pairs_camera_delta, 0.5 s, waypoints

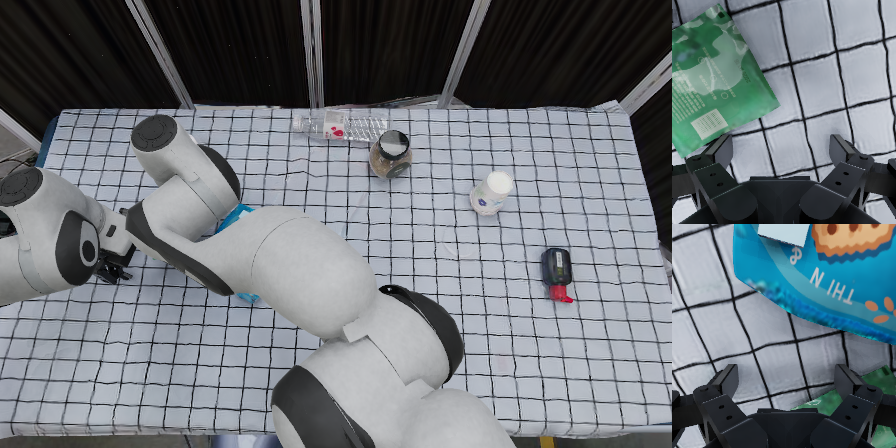R -285 -27 922, -6 33 94, -28 90 -33, 85. L -422 66 889, 6 36 93, -27 90 -33, 85. Camera 858, -1 -35 -94

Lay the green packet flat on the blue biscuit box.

R: position x=-7 y=-3 z=-10 rotation rx=+0.1 ry=-0.2 rz=+0.2 grip=+1 | L: position x=+8 y=-4 z=-10 rotation rx=+0.1 ry=+0.2 rz=-0.1
